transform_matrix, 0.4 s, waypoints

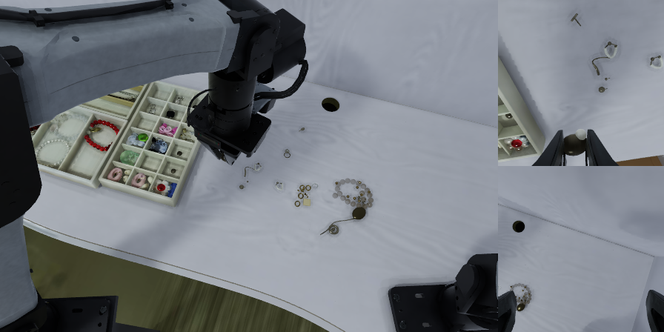R 276 -358 306, 46 -2 -89, 0 -100 2, 98. L 236 34 84, -6 6 -100, -53 -85 -2, 18. Camera -34 27 567, 46 -5 -89, -4 -100 3
right matrix: 0.890 0.005 0.457 0.276 0.013 -1.000 -0.015 -0.358 0.457 0.020 -0.889 0.306; gripper: 0.098
left matrix: 0.847 -0.529 -0.055 0.236 -0.526 -0.848 0.063 0.034 -0.080 -0.024 -0.996 0.084; gripper: 0.018

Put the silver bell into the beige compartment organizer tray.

right matrix: 0.889 0.005 0.457 0.276 0.014 -1.000 -0.015 -0.358 0.457 0.020 -0.889 0.306
left matrix: 0.934 -0.356 -0.008 0.260 -0.356 -0.934 0.007 0.162 -0.011 -0.004 -1.000 0.078; gripper: 0.014
